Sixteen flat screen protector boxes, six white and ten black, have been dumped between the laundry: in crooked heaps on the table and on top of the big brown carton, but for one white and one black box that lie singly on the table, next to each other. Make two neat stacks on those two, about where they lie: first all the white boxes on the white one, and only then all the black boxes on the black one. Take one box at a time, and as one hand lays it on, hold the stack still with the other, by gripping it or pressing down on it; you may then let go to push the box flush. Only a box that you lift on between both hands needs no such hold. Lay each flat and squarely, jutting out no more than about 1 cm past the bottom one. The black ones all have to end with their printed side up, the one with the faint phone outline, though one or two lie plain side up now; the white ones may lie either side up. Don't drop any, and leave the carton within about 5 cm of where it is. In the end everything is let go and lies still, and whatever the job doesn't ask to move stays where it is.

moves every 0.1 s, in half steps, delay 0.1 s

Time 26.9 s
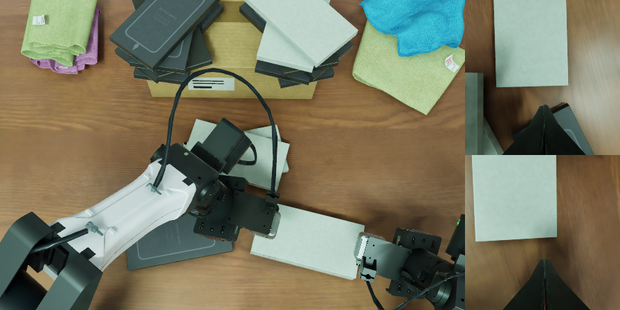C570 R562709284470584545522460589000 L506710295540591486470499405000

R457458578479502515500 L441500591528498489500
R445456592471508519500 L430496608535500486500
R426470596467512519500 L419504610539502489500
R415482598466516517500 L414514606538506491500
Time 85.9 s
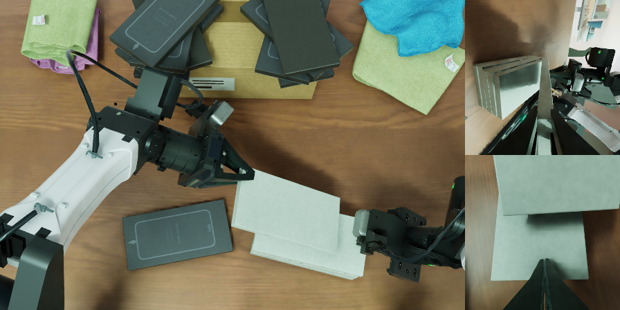C570 R553706284440578515522498598000 L507685308587545482545411496012

R496512488493500502500 L513506471504514491490
R496512488493500502500 L506504472500510494490
R496512488493500502500 L506502474500508494490
R496510488493500502500 L506502474500508496490
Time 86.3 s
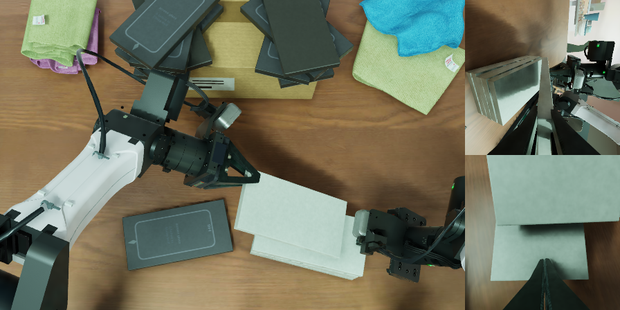C570 R553706284440578516522498598000 L508686307588543480542410491012

R497510490493500502500 L506502474498508495490
R497510490493500502500 L505500481500506496490
R497510490 L502498488
R498510489 L500496494
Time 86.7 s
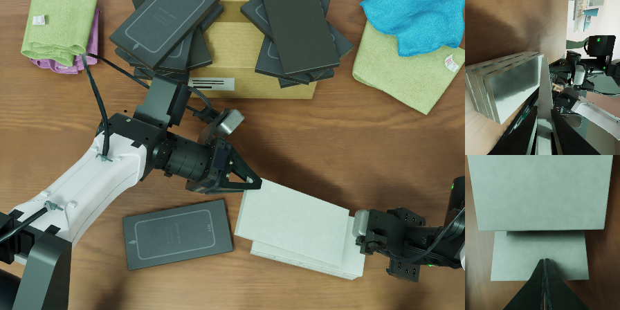C570 R553706284439578515522498598000 L509687305588542477541409491012

R498510489 L501494498
R498508489 L500496500
R498508489 L500496500
R500510489 L500496500
R499510491 L500496500
R499510491 L500496500
R500508489 L500496500
R498508489
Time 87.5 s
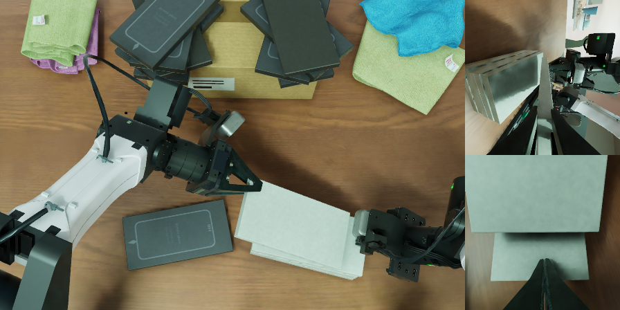C570 R553706284439578515522498598000 L509686304588541477540409490013

R499510491
R499510491
R500510489
R498510489 L507506505
R498508489 L516510508
R498510489 L515516506499500504490
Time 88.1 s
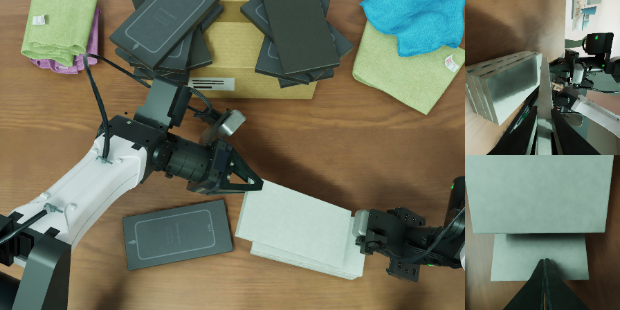C570 R553706284439578515522498598000 L510686305588541477539409488013

R500510489 L510524502493498506490
R500510489 L507532505493498508490
R500508489 L506538507491498507490
R500510489 L507542505490498509490
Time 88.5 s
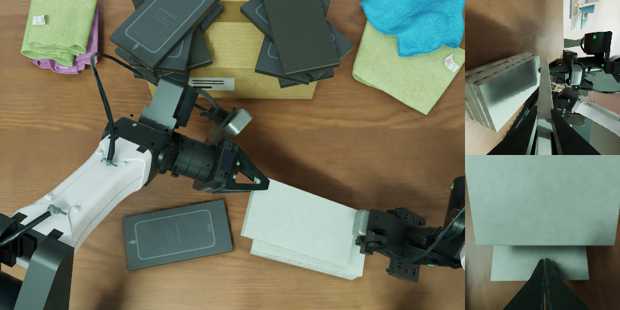C570 R553706284439578515522498598000 L512686305589540477538409485013

R499510491 L507542505490498509490
R499510491 L504538501490500509514
R500510489 L499534502491500507509
R498510489 L490540509491498507515
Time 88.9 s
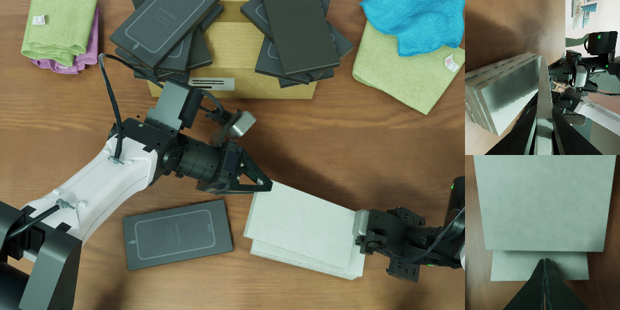C570 R553706284439578515522498598000 L513688305588541476539409486019

R500510489 L482546514493496506507
R498510489 L481560516497496503516
R500510489 L482570519499496502512
R500508489 L483578515497498503506
